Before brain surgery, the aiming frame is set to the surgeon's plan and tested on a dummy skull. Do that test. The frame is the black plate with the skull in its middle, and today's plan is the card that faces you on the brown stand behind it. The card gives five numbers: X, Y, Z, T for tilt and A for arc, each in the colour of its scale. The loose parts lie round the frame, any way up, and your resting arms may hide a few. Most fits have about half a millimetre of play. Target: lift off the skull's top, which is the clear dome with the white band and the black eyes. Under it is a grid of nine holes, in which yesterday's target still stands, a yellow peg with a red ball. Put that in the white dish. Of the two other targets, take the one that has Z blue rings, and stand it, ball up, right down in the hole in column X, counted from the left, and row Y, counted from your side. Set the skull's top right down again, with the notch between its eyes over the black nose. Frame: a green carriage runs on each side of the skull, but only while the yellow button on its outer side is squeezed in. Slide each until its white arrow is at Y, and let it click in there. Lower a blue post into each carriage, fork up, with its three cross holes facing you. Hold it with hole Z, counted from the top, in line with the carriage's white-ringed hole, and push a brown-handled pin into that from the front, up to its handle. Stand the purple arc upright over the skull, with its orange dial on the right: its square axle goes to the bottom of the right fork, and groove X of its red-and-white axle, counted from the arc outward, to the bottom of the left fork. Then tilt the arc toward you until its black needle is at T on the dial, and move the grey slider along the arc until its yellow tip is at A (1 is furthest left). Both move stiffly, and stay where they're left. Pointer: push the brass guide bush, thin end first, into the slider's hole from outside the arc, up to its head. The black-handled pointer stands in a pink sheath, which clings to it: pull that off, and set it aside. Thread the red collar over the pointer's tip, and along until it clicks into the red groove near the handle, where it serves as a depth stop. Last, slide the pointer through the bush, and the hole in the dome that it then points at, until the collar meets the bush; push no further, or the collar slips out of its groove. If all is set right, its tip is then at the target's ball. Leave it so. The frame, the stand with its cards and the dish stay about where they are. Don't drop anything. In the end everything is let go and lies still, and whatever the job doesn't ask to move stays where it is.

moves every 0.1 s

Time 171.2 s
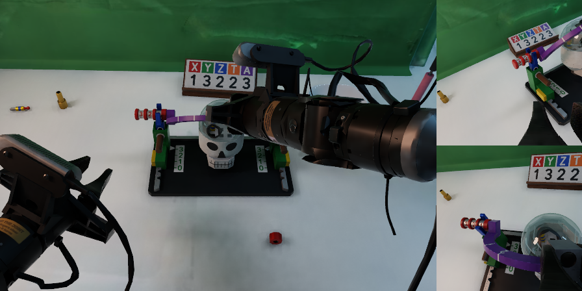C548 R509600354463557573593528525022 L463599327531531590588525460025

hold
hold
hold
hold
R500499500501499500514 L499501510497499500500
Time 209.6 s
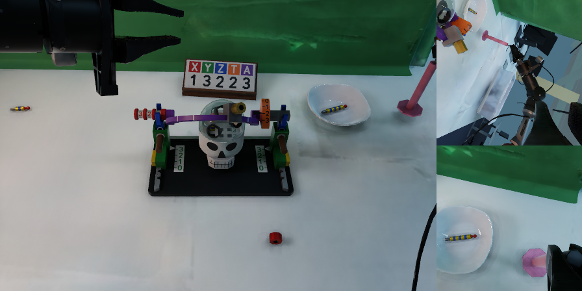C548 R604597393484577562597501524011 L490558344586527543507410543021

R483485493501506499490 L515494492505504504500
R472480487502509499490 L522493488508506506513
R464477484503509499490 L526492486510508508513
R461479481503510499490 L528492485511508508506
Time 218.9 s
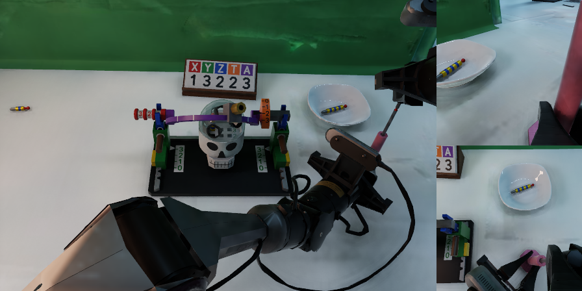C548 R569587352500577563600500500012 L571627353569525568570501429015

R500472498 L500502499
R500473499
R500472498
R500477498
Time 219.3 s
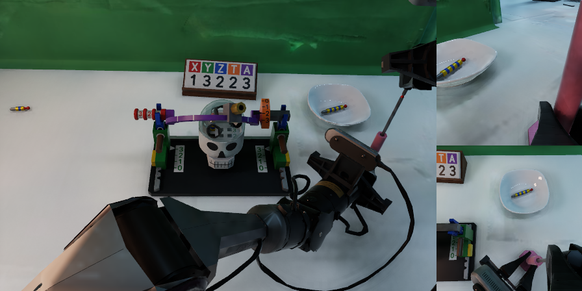C548 R569581352500577563600500500012 L571627353568525568571501429015

R501479499
R501481499
R501481499
R501482499
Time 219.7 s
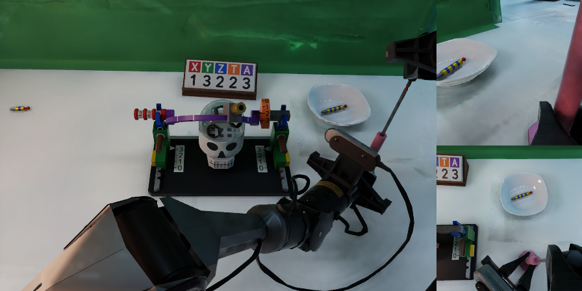C548 R569578352500577563600500500012 L571628353568525568571501429015

R501482499
R501483499
R501485499
R501488498
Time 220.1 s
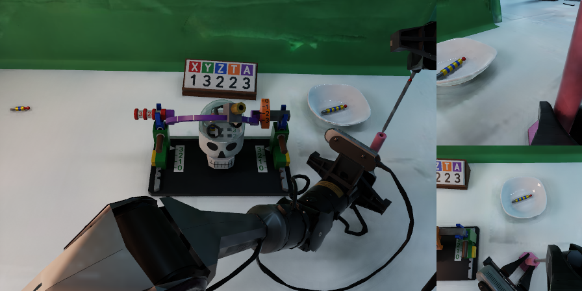C548 R569574352500577564600500500012 L571628353568525568571501429015

R501491499
R501493499
R501493499
R501493499
R501493499
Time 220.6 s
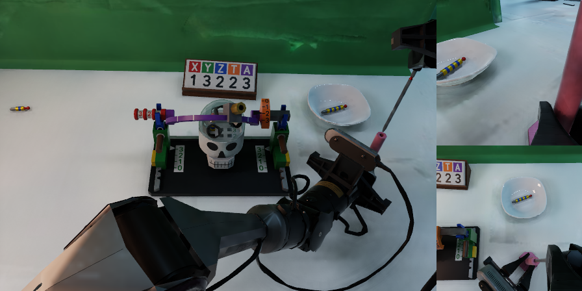C548 R569574352500577564600500500012 L571628353568525568571501429015

R501494499
R501496499
R501498500
hold
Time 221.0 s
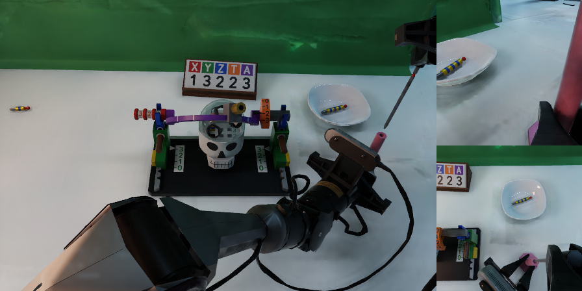C548 R569572352499576565600501500012 L571628353568525568571501429015

hold
hold
hold
L500500500500500500516
L500500500500500500516
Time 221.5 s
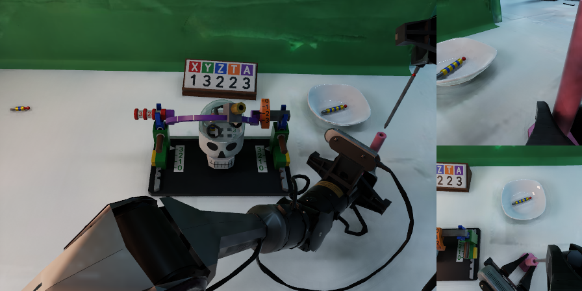C548 R569572352499576565600501500012 L571628353568526568571501429019

L500499500500500500510
hold
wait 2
L494496492
L488493484
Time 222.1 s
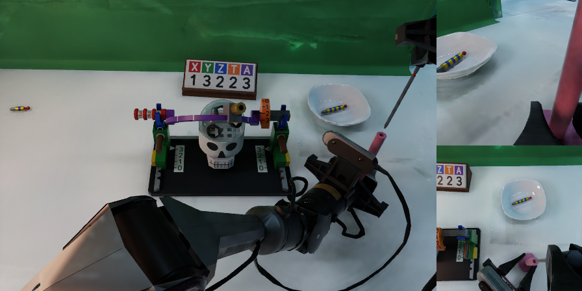C548 R569572352499576565600501500012 L569630352568528568571501429029

L483488481
L485480479501501496500
L488480485494500495500
L490484492486500494500
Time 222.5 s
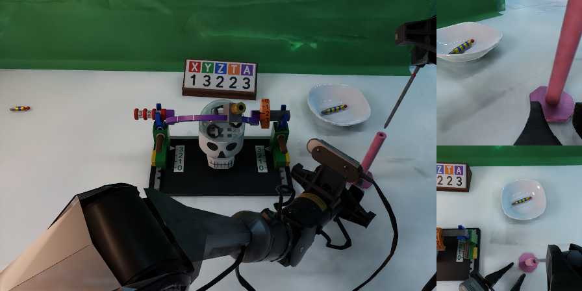C548 R569572352499576565600501500012 L562629346567531567571497430029

L492487493480499496510
L492490491477500497510
L490493486477500500500
L490493481477500501500
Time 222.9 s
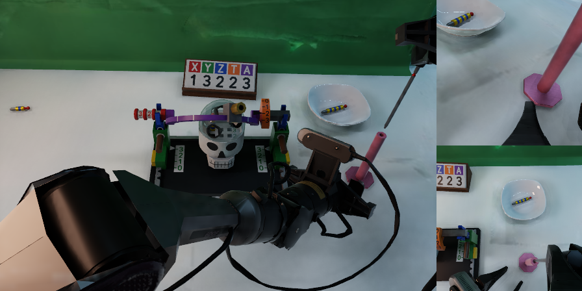C548 R569572352499576565600501500012 L559627343567546558572478434038

L490493474477501504500
L490493469477501505500
L488494465478501508500
L486495462479501510500
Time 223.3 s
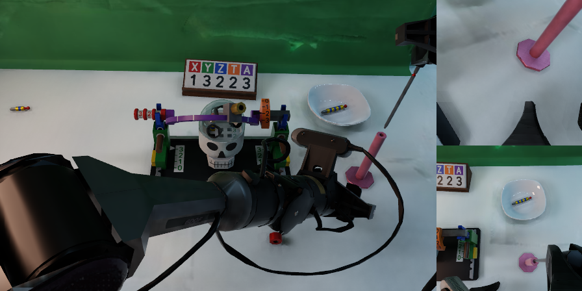C548 R569572352499576565600501500012 L554627334562565544575467442038

L484495459481500512500
L481496458482499514500
L477497462485496516500
L473497466486494517500
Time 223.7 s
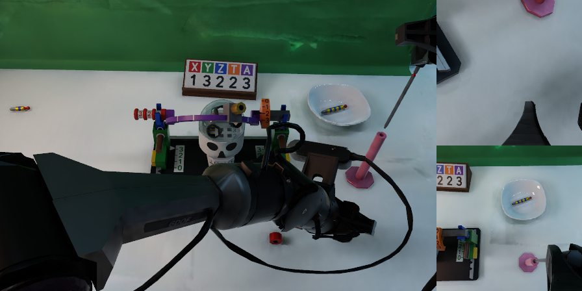C548 R569572352499576565600501500012 L547627322549582530581469451038

L471497473489491517500
L470496479491488517500
L472495487495485516500
L475493493498484514500
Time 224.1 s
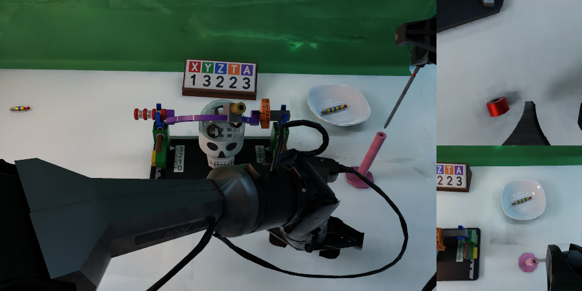C548 R569572352499576565600501500012 L536628315527593526592483466038

L484493497500488510500
L487492500501489507500
L488493501502489506500
L488495502502488506500
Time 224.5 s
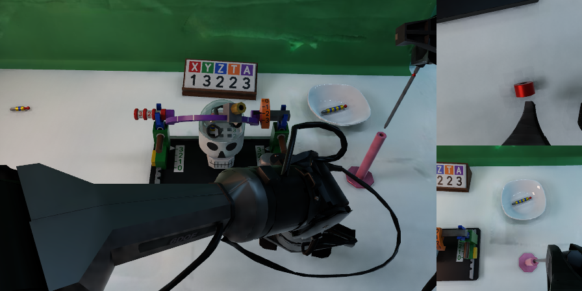C548 R569572352499576565600501500012 L531627315514595528597492479038

L492495502502491505500
L494496502502493504500
L494498502502493504500
L493499502502492504500
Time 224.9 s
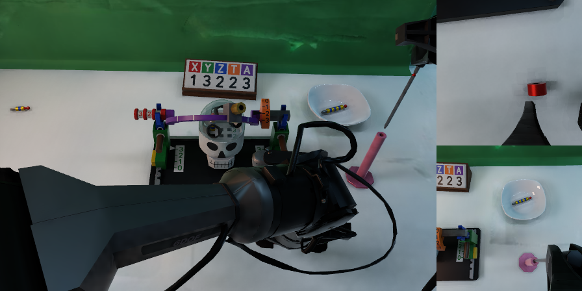C548 R569572352499576565600501500012 L528626316507595531599496488038

L493500503502491504500
L493500503503492504500
L497499502502495503500
L499499500502498502500
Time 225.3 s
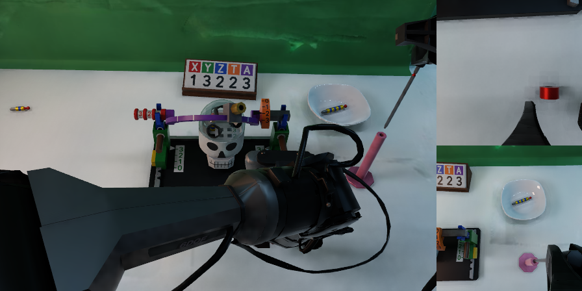C548 R569572352499576565600501500012 L526626317501594533600500496038

L501499499
L502499499
hold
hold
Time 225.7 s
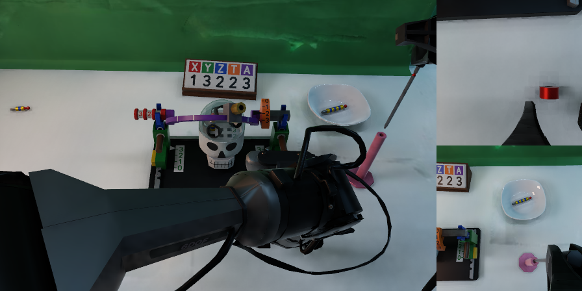C548 R569572352499576565600501500012 L526626317501594534600500496038

hold
hold
hold
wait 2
L499509504
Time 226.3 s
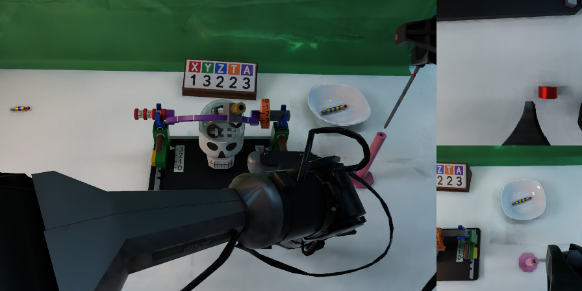C548 R569572352499576565600501500012 L526626317501594534600501496038

L499518508
L499523510
L499524510
L498519509
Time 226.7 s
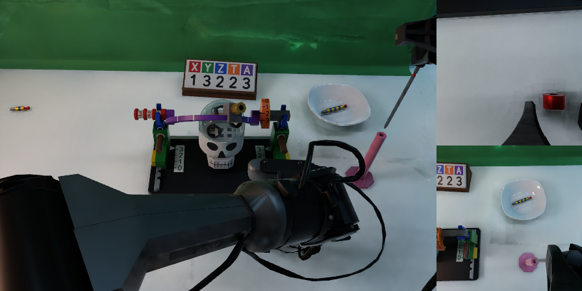C548 R569572352499576565600501500012 L526632318500594534600502496038

L498515508
L498509505
L498505504
L497503503
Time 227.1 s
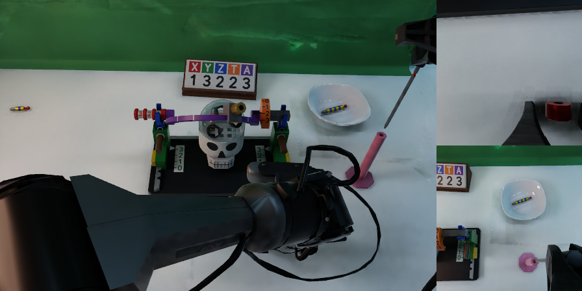C548 R569572352499576565600501500012 L526635319500594534600502496038

L497502502
L498502502
L498502502
L498501502499499499470
L499501501499500499470
